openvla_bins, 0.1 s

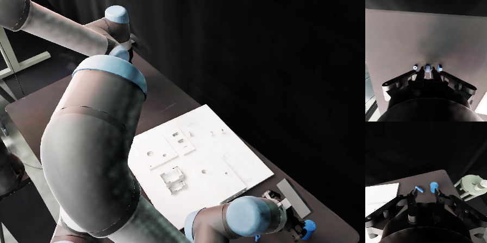R 287 243 921, 57 20 80, 47 71 -52, 50. L -222 -171 1413, 1 68 73, 67 54 -51, 11. Camera 967, 0 -68 -74

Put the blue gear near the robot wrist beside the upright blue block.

124 127 129 130 130 144 151 128 129 129 128 128 128 0
